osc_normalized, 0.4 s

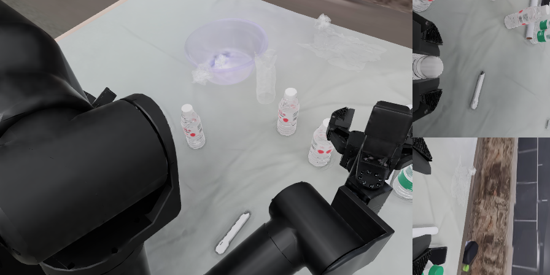R 484 -329 289, 93 27 -25, 28 -96 2, 82. L 150 41 168, 30 -68 -68, -92 -40 0, 32. Camera 16 -397 776, 34 50 -80, 69 -71 -15

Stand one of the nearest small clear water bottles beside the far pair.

[0.000, 0.000, 0.000, 0.000, 0.000, 0.000, -1.00, 0.199, -0.038, 0.151, 0.007, 0.006, 0.003, 1.00]
